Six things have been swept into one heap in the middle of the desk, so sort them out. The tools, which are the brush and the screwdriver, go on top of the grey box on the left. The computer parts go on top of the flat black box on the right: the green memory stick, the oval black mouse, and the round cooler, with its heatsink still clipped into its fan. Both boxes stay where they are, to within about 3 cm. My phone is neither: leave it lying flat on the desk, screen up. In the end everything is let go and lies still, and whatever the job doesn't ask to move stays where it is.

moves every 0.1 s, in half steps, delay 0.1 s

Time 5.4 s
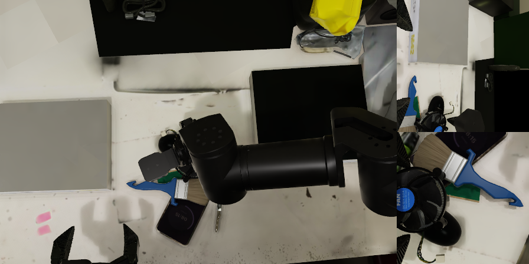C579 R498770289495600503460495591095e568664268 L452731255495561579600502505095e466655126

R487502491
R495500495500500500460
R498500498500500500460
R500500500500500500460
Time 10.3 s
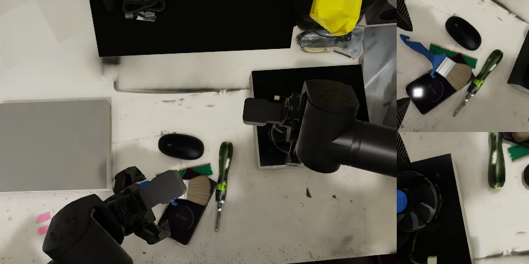C579 R552763301501600500512500599092e607662262 L479749264524596517545504411095e415669199

L525516517494534519500
L525514519494534519500
L525516519494534519500
L513508517500520512500
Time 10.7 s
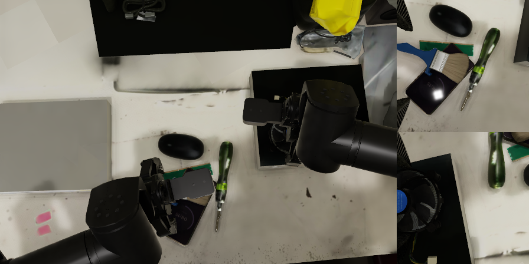C579 R552763301501600500512500599092e607662262 L485753266515599507522503402095e419667217

L511508515500518510500
L513510509496520511500
L518508512496522509500
L506504511501512506500
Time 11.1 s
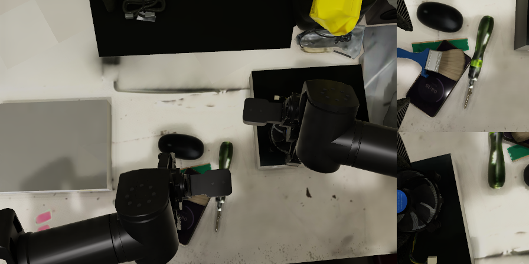C579 R552763301501600500512500599092e607662262 L488755268508600502507502400095e423664227

L505506507501510506500
L507506504498512508500
L511506506496514507500
L510506510498514508500
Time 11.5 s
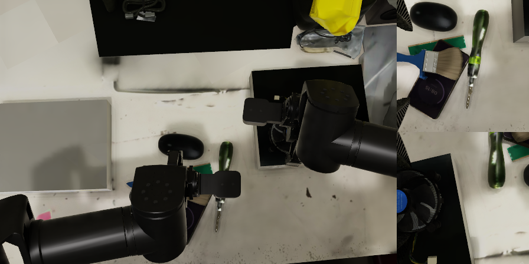C579 R552763301501600500512500599092e607662262 L490756269503600501499501400095e427663233

Re503492507 L510506510498514508500
Re503492507 L507504505499508504500
R504498503 L501500504
R505498503
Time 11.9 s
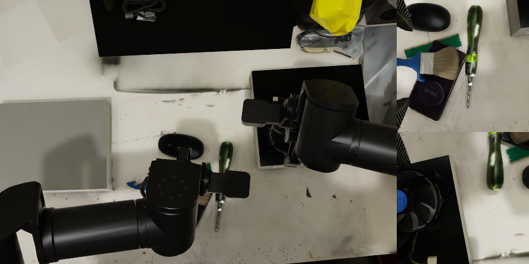C579 R551763300500600500512500599092e607661262 L492757270500600499492499400095e430661237

R506500501
R502500500
hold
hold
R502498500500500500514 L500530502500500500490
